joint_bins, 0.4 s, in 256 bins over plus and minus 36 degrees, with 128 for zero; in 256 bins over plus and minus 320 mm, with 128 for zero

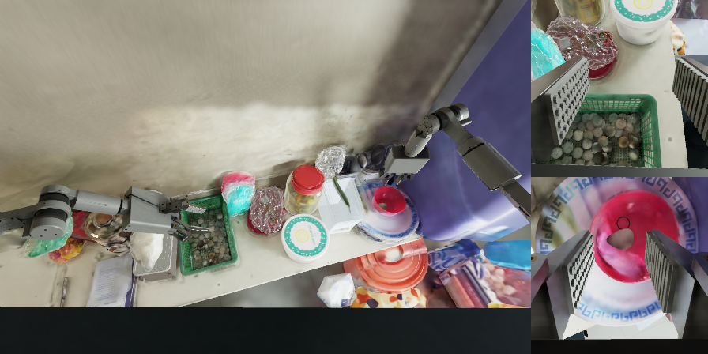R joints -69 70 83 -81 27 89 26, 567 -447 209, 16 -17 -97, -13 -98 15, 34. L joints 69 61 -37 -113 -45 38 7, 368 174 303, 19 -68 -71, -97 -25 -1, 55. Torso joints 386. Base. Head 0 54. Camera 61 1 943, 58 0 -82, 0 -100 1

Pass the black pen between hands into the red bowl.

129 105 136 72 159 174 138 113 128 128 128 128 128 128 128 177 128 128 128 128 128 128
